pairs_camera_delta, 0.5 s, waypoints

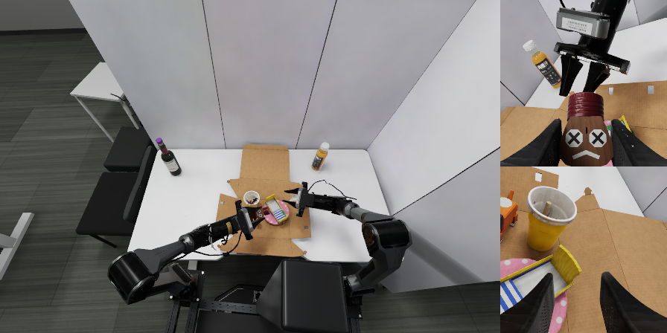R 158 131 959, -80 -6 60, 21 -96 17, 33. L 36 178 839, 83 -22 51, 30 95 -9, 35. Camera 1022, -1 -55 -84

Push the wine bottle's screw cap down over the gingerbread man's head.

R: position x=+20 y=-3 z=+38 rotation rx=+3.9 ry=+1.4 rz=-1.1 grip=-10 | L: position x=+29 y=-11 z=+40 rotation rx=-11.4 ry=-9.0 rz=-15.2 grip=-2
